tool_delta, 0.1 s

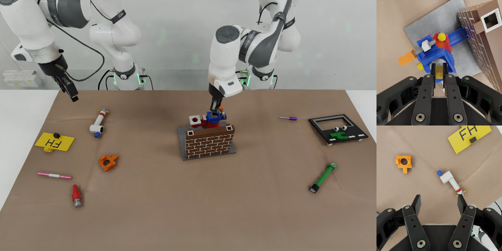R -423 580 577, -1 100 0, -72 -1 70, 66. L 116 693 597, 1 100 1, -32 1 -95, 13. Camera 876, 1 80 60, 100 -1 0

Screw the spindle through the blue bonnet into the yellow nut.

R500500500500500500500 L500500500500500500518
